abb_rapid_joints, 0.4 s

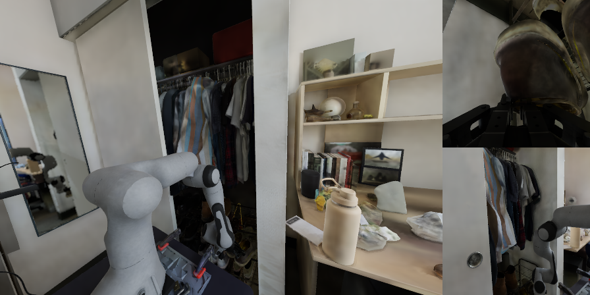R joints 4 90 -6 -82 -126 144 -46, 537 -104 -351, 49 -53 -70, 75 66 3, 8. Camera -133 -413 494, 84 52 -17, 52 -85 -7
MoveAbsJ [3.6,90.2,-6.2,-81.9,-125.8,143.6,-46.5], vmax, fine, tool0;
g_MoveTo 7.9;

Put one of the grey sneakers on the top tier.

MoveAbsJ [3.4,91.0,-6.2,-80.5,-125.8,143.8,-46.8], vmax, fine, tool0;
g_MoveTo 0.3;
